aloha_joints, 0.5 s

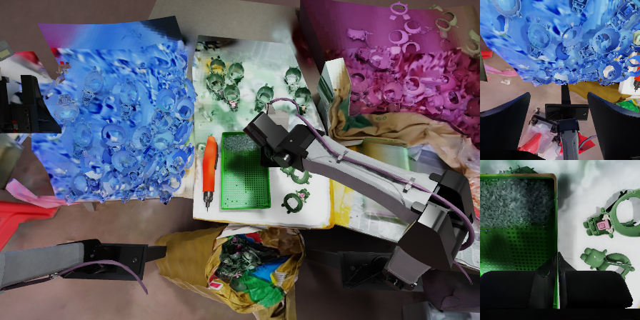R joints 51 118 94 -46 18 45, 307 -71 74, 44 4 -90, 4 -100 -3, 2. L joints 11 86 110 -88 4 9, 276 448 311, 44 1 -90, 3 -100 0, 87. Camera 74 11 705, 34 1 -94, 3 -100 0
[0.194, 1.507, 1.924, -1.532, 0.077, 0.154, 1.00, 0.885, 2.064, 1.634, -0.806, 0.315, 0.794, 0.03]

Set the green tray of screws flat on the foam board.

[0.194, 1.507, 1.924, -1.532, 0.077, 0.154, 1.00, 0.890, 2.072, 1.628, -0.807, 0.340, 0.800, 0.00]
